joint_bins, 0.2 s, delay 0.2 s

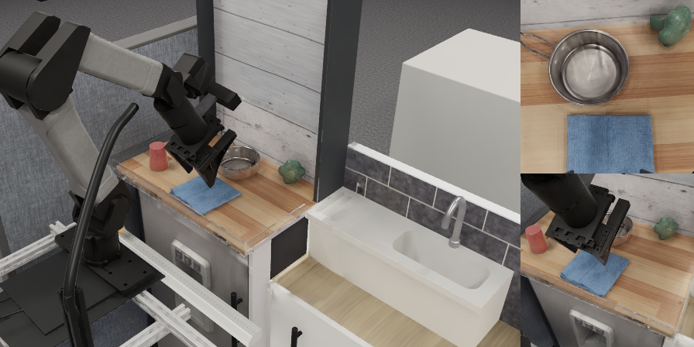R joints 7 70 36 -25 5 10, 250 24 50, 51 -3 -86, -7 -100 -1, 65. Camera -427 -743 730, 62 56 -55, 67 -74 1

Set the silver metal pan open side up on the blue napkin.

116 147 136 157 126 116 95
